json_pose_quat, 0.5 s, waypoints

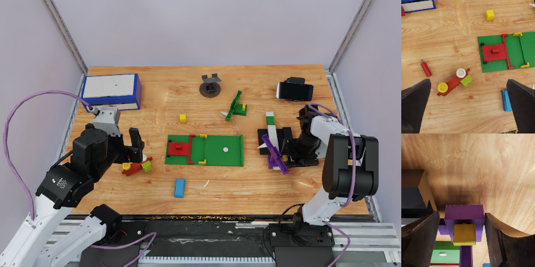R 260 -290 32, -1 1 -100, -100 0 1, 54. L 206 233 257, 87 -18 -46, -16 -98 7, 90. Camera -196 -4 958, 52 2 -85, 1 -100 -2
{"right": {"position": [0.260, -0.290, 0.032], "rotation": [0.000, 0.707, -0.707, -0.007], "gripper": 0.054}, "left": {"position": [0.206, 0.233, 0.257], "rotation": [0.074, 0.852, -0.050, 0.516], "gripper": 0.090}}

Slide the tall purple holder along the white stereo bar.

{"right": {"position": [0.267, -0.291, 0.033], "rotation": [0.000, 0.707, -0.707, -0.004]}}
